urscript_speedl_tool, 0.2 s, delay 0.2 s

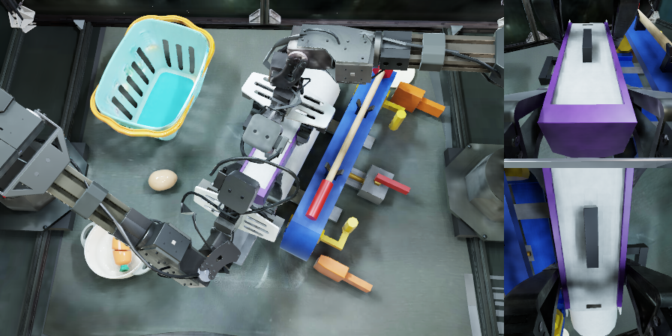R 49 703 340, -6 99 -12, -88 1 48, 58. L 10 707 268, 44 31 84, 88 1 -47, 58. Camera 855, -1 93 36, 100 1 0

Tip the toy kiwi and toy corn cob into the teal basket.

speedl(in_tool([0.000, 0.000, 0.000, 0.00, 0.00, 0.00]), a=5) # right
rq_move(0) # right
speedl(in_tool([-0.008, -0.002, 0.003, 0.02, -0.03, 0.05]), a=5) # left
rq_move(194) # left
